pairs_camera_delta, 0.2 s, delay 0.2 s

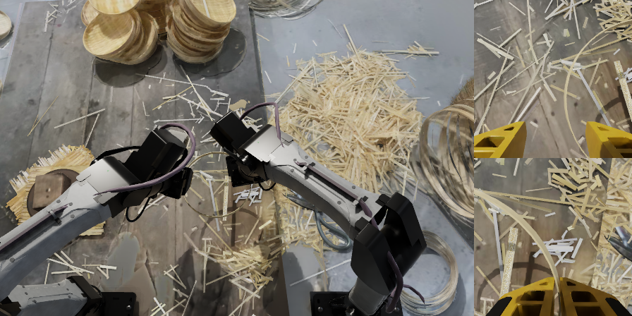R 28 35 833, -4 18 98, 98 -17 7, 2. L -143 34 789, 16 -6 99, 96 26 -14, 41. Camera 984, -1 -43 -90

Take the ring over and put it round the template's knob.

R: position x=-7 y=-5 z=-7 rotation rx=+0.1 ry=-1.7 rz=-1.6 grip=-2 | L: position x=+2 y=-3 z=-3 rotation rx=+0.3 ry=+0.4 rz=-0.1 grip=-1
